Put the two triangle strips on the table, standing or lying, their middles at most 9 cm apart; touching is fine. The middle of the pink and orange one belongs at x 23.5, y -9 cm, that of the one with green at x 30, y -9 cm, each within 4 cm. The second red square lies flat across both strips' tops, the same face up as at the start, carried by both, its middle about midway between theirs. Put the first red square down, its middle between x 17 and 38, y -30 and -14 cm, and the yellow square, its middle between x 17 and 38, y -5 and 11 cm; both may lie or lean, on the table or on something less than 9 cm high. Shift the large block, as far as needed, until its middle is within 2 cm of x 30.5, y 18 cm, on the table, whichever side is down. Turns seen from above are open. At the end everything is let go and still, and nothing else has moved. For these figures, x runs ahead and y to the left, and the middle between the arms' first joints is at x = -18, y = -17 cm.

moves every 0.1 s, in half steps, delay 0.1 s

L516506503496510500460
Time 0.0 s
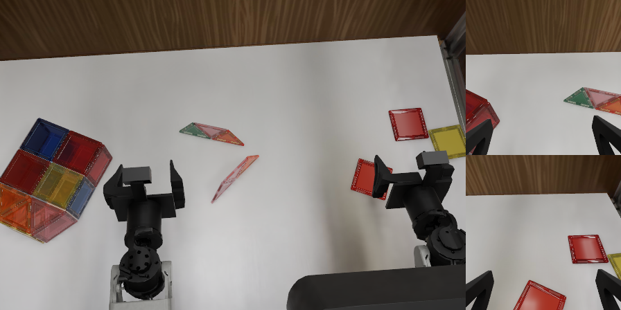C568 R580713336489539591599504510089e590698178 L460707328491534594600502509089e479699170

L539504509494520500460
L561512515488534501467
L579514521486544501487
L590516526484552503500
L594518528481556506500
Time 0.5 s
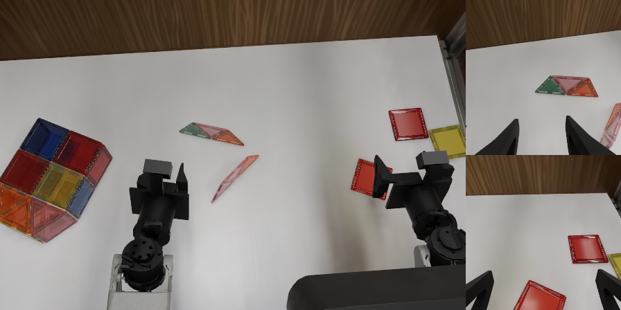C568 R580713336489539591599504510089e590698178 L473712330514543589599501484041e468700175

L596520530481558508500
L592516530483556509500
L576516528487548511500
L564516525491542511500
L545518520493532507500
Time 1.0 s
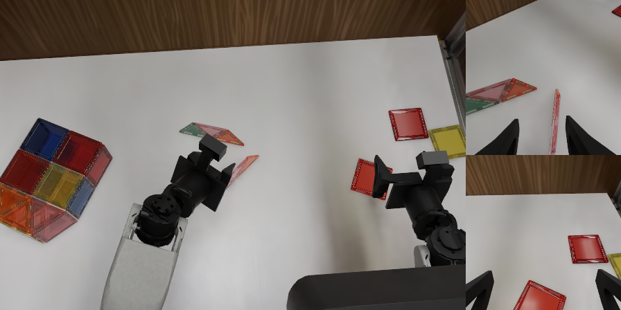C568 R580713336489539591599504510089e590698178 L498719335549557566581499441041e446701194

L527520516496522506500
L513518511498510504500
L503518506
L506512499
L506510497
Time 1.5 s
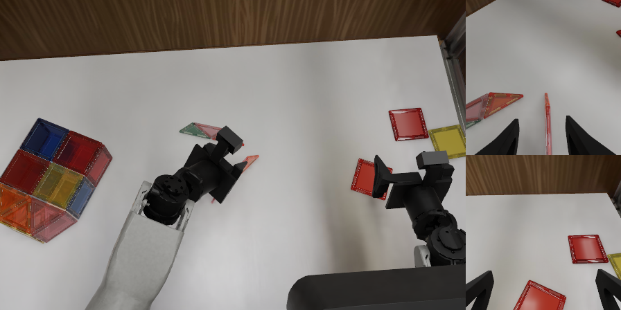C568 R580713336489539591599504510089e590698178 L503724339555561557573500431041e440701204

L506504499
L504502496
L506500497
L506498497
L506498497
L506498497
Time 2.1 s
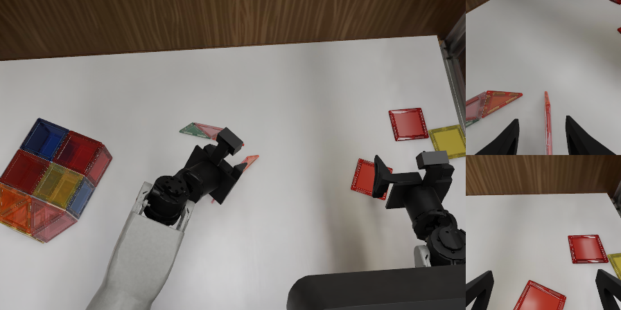C568 R580713336489539591599504510089e590698178 L503726339555561557572500431041e440701204

L504498498
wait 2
L500504496
L499508492500498500500
L499516490
L499526488500496500500
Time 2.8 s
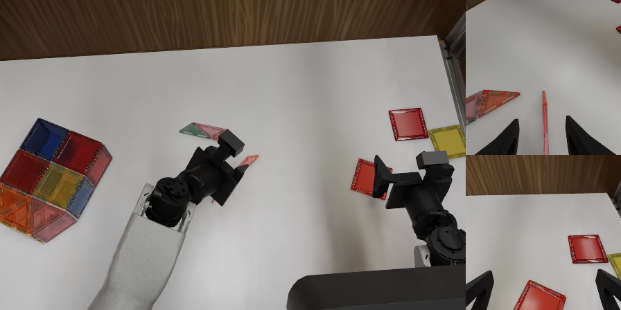C568 R580713336489539591599504510089e590698178 L503727338555561557572500431041e440701203

L499532492
L501536492
L500534496
L500528498
L500522500
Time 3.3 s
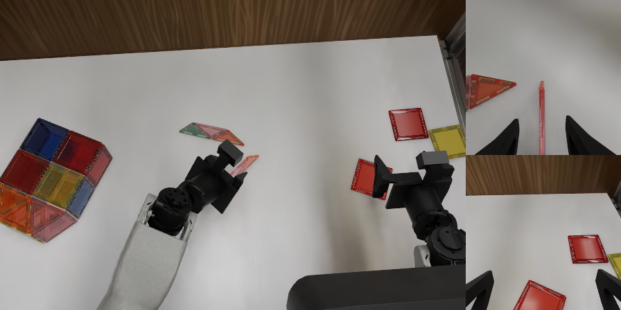C568 R580713336489539591599504510089e590698178 L503733336554561558573500432041e442701201

L500518500
L500514498
L502512498
L502510498
L502510498
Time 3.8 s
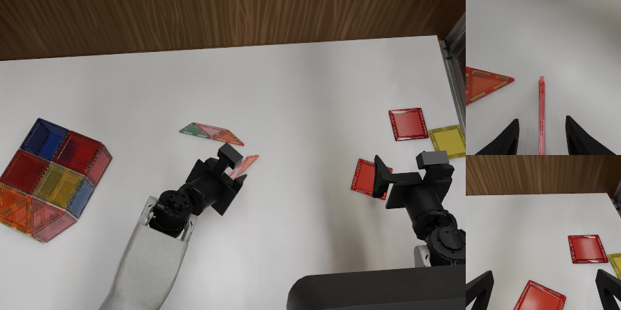C568 R580713336489539591599504510089e590698178 L503737336554561558573500432041e442701200

L502506500
L502504500
hold
hold
hold
L500500500500498500464
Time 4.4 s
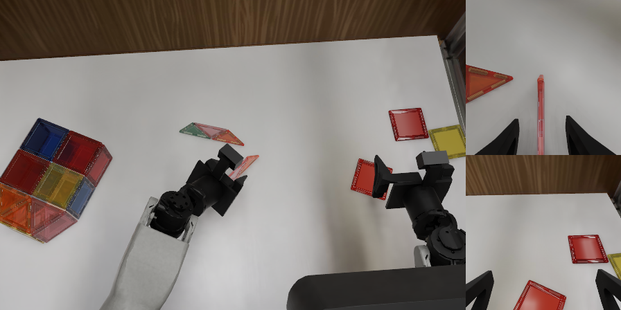C568 R580713336489539591599504510089e590698178 L503738336554561558573500432041e443701200

L500500500500498500464
L500500498500500500478
hold
hold
hold
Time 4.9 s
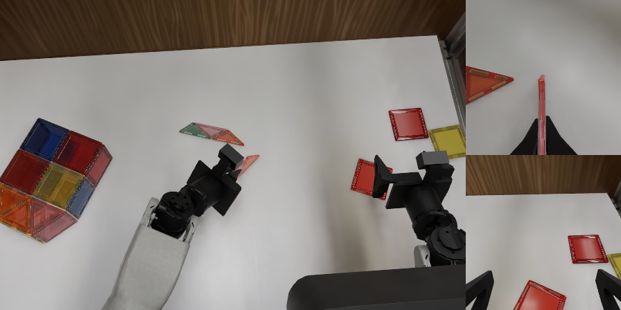C568 R580713336489539591599504510089e590698178 L503738336553561559574500433006e443701200

hold
L500500500500500500505
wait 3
L498482500
L498462500
L503444492500514500500
L499434486502528500500
L490456481502542502500
L486476481504548502500
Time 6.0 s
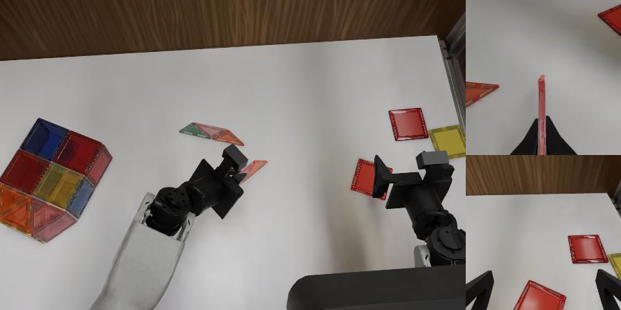C568 R580713336489539591599504510089e590698178 L505730332562561549563498423006e436699202

L486490479504550502500
L490500475502550502500
L492498479502544502500
L491492487502538502500
L493496491502530500500
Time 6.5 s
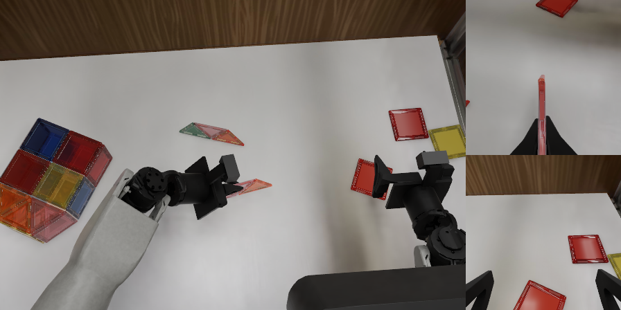C568 R580713336489539591599504510089e590698178 L504728324576562519525499403006e419691214

L494498496502524500500
L496502498502516500500
L496506502502508500500
L498502502
hold
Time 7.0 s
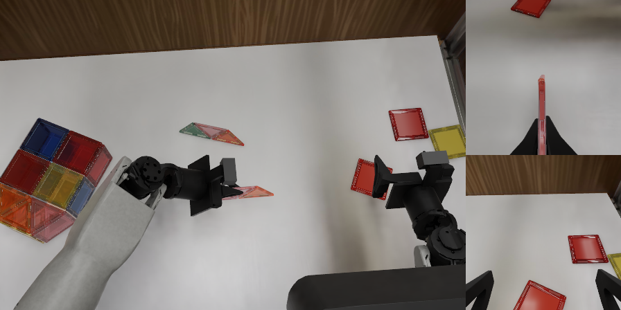C568 R580713336489539591599504510089e590698178 L504729322579561508510500400006e416689219

hold
hold
L500512502
L502528502
L502536502
L504536500
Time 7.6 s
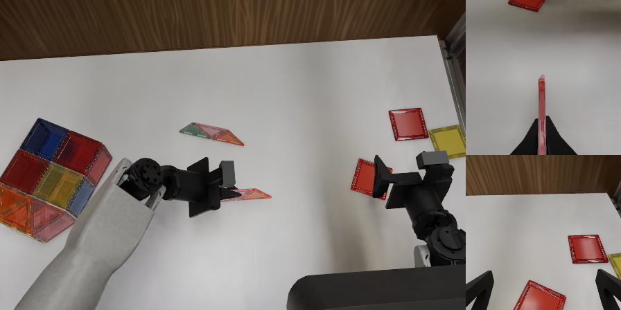C568 R580713336489539591599504510089e590698178 L503732322579561507509500400006e417689219

L506524500
L508518501
L506512500
L504510500
L504506500
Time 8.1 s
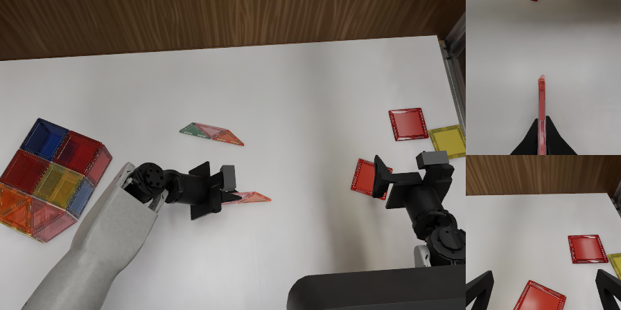C568 R580713336489539591599504510089e590698178 L504737322579561507509500400006e418690219

hold
hold
hold
hold
hold
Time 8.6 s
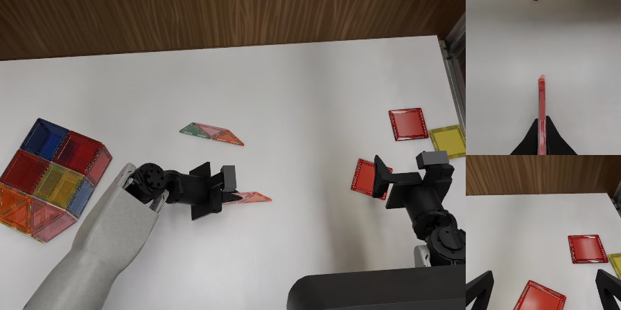C568 R580713336489539591599504510089e590698178 L504738322579561507509500400006e419690219

hold
hold
L500500500500500500524
L500500500500500500524
L500498500500500500516
hold
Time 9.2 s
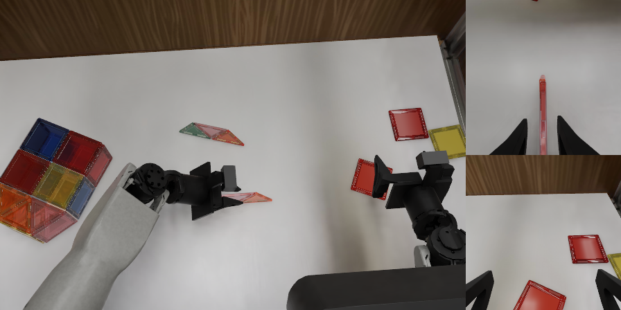C568 R580713336489539591599504510089e590698178 L504738322579561507509500400027e419690219

hold
hold
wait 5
L500478500500500500513
L500456500500500500513
L497426512500504506508
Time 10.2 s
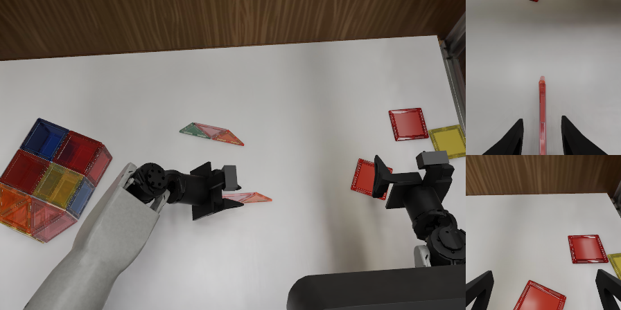C568 R580713336489539591599504510089e590698178 L505736322579561507509500400037e419690220

L486406527501506512500
L477428554504508518500
L474456566506510521500
L472480570504510524500
L475482564502510524500
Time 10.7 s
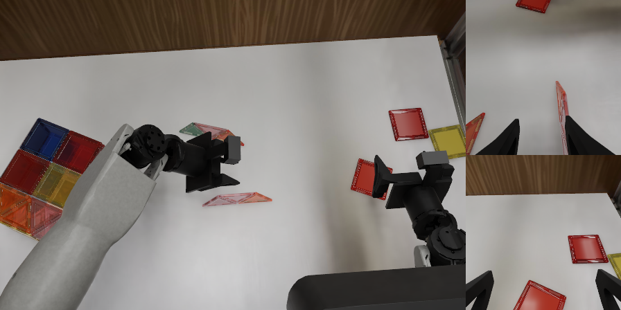C568 R580713336489539591599504510089e590698178 L502721330571571502502501400041e415686232

L474488568502512524500
L474488572504510522500
L466490598507514533500
L466492602507518535500
L465496609509522539500e525456616
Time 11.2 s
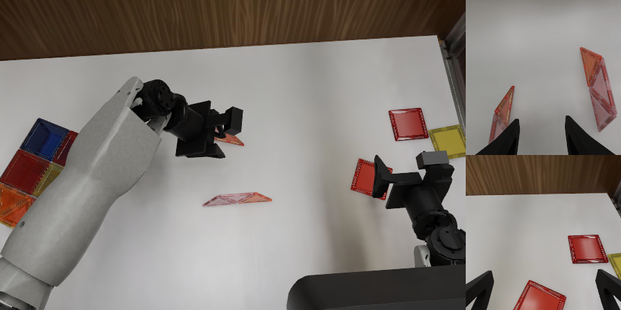C568 R580713336489539591599504510089e590698178 L494722344553585496491501400041e416680251

L470500598509518533500e524458600
L473504584508514527500e521464582
L483508555505508516500e514476551
L496510526501502506500
L502514504
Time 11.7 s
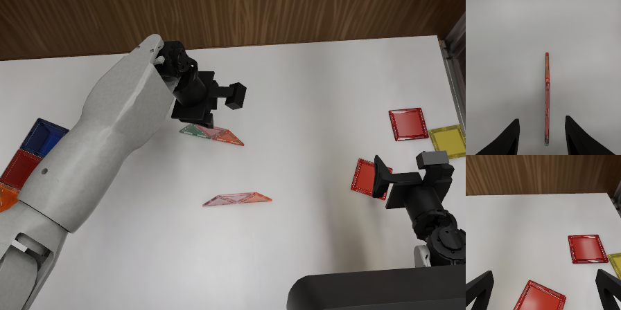C568 R580713336489539591599504510089e590698178 L489724361534594495480502402041e420674267

L502516496
L502510498
L502504498
L502504498
L502502498
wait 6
L500506496
L500510494
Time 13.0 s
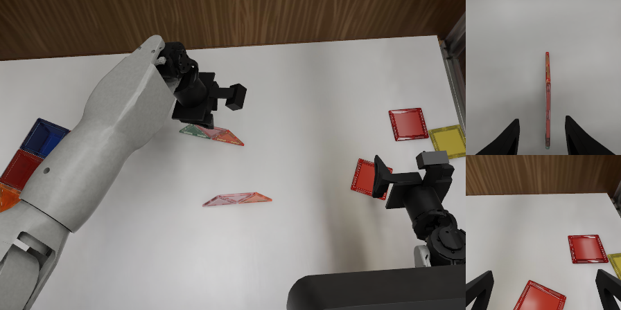C568 R580713336489539591599504510089e590698178 L489726361534594494480502402041e420674267

L499518490498502500500
L497524488
L497532492
L496536496
L498534496e502500502
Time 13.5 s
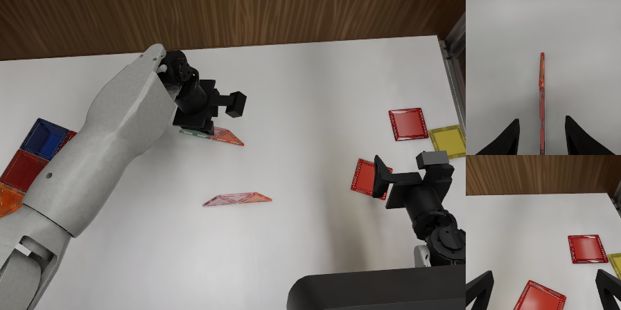C568 R580713336489539591599504510089e590698178 L489731359534594494479501402041e421675266

L500528498e502498504
L496518502
L495510508
L495506508
L500508504
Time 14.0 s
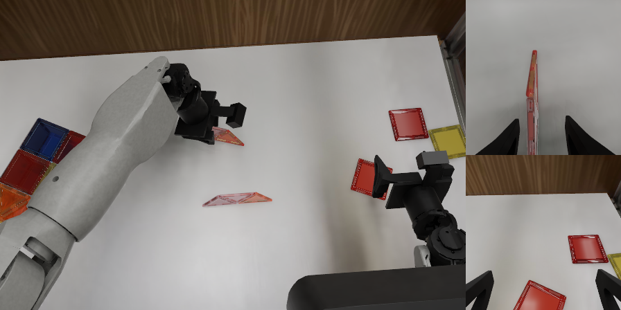C568 R580713336489539591599504510089e590698178 L489739357533594493478500402041e421676265

L500506502
L500504504
hold
hold
L498498502
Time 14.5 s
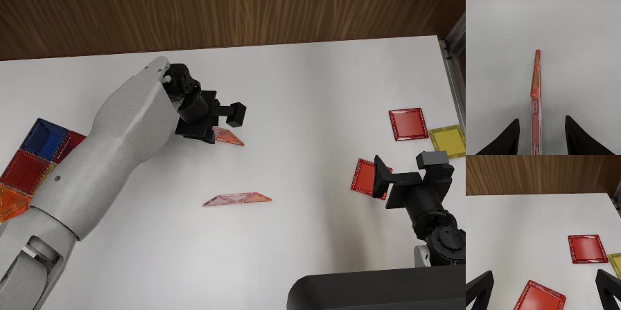C568 R580713336489539591599504510089e590698178 L489739358534594493479500402041e422676266

L498498502
hold
L498498502500500500464
L498498502500500500464
L498500500500500500478
hold
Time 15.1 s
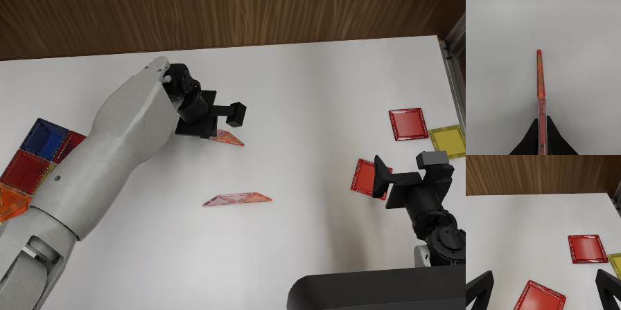C568 R580713336489539591599504510089e590698178 L489739358534594493479501402006e422676266

hold
hold
hold
L500500500498500500505
hold
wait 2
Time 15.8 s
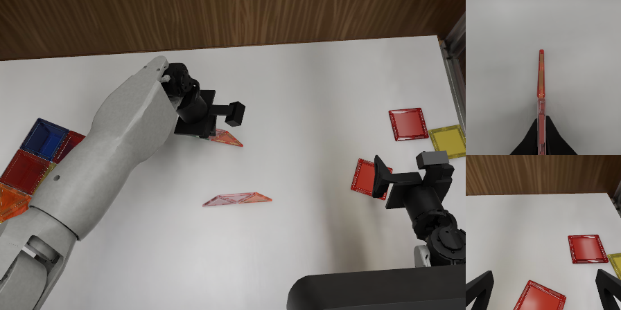C568 R580713336489539591599504510089e590698178 L489739358534594493479500402006e422676266

hold
L500480500
L500460502502498500500
L512444479504490500500
L523434460504484498500
L536458427502476498500
L548492402500470500500
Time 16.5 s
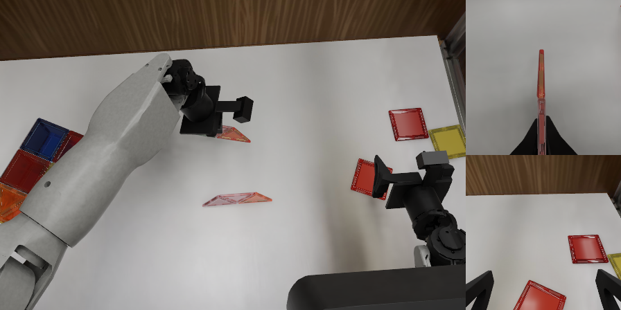C568 R580713336489539591599504510089e590698178 L493727355535594499488503401006e418676262

L551518396496476502500
L543524411494480500500
L529520446498486500500
L515518469500490500500
L507516489
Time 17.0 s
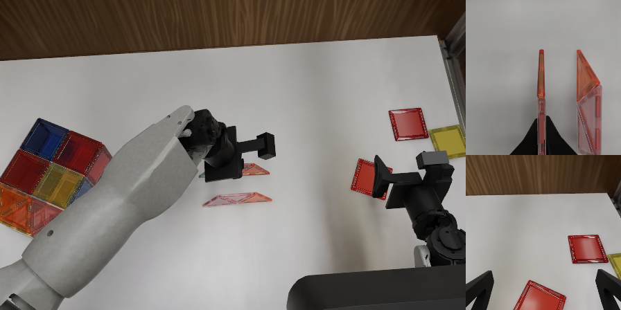C568 R580713336489539591599504510089e590698178 L503732334534594502507500400006e416681249

L502516494498498500500e515518485
L502514498e517516489
L506514497
L502508498
hold
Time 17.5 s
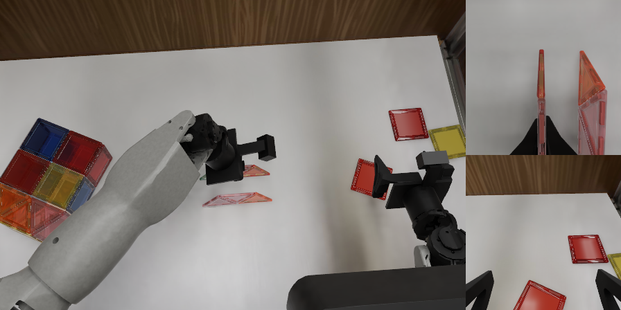C568 R580713336489539591599504510089e590698178 L503734334534594503509500400006e418684247

hold
hold
L502510498
L502520498
L500524498
L500520498
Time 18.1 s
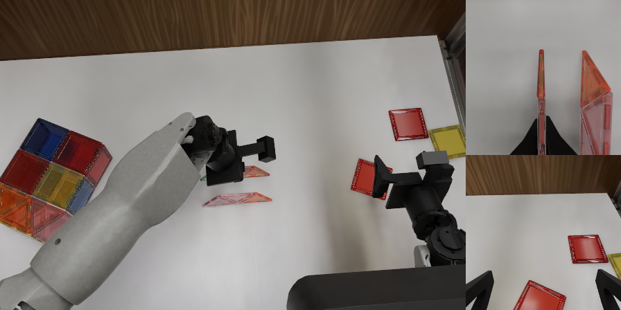C568 R580713336489539591599504510089e590698178 L503736335534594504509501400006e419684246

L500514498
L500510500
L500506500e509510493
Le508508495
L504502494
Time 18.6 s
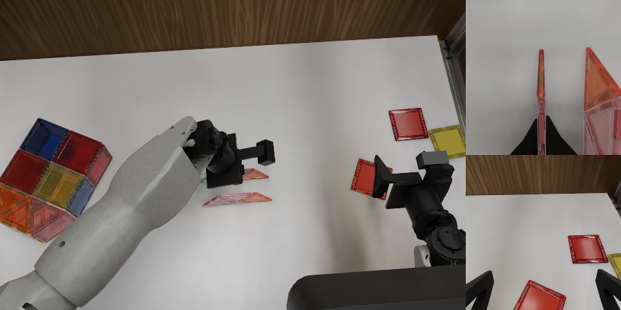C568 R580713336489539591599504510089e590698178 L503739334534594504509501400006e420686245

hold
hold
hold
L498500500500500500524
L498500500500500500524
L500500500500500500516
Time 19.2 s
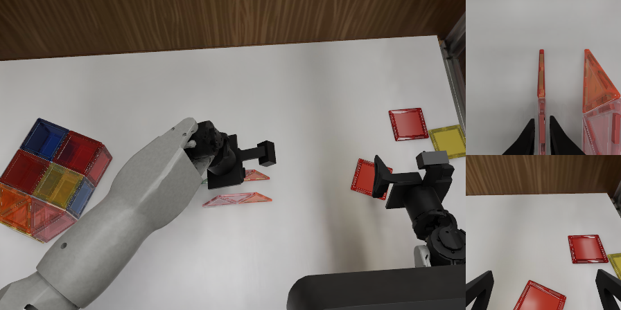C568 R580713336489539591599504510089e590698178 L503739334534594504509501400020e421686245

hold
hold
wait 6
L500482500500500500507
L500464500500500500507
L500440502
